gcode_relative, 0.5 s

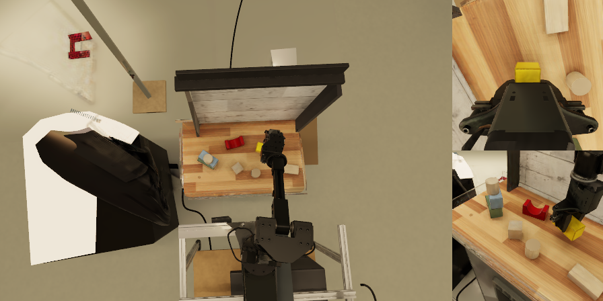R 306 -47 61, 2 0 -100, -95 31 -2, 28. Camera 172 86 910, 16 -1 -99, -5 -100 0

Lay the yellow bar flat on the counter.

G91 G1 X-4.0 Y-9.4 Z-16.5 A-0.1 B-0.4 C-9.0 S17.6
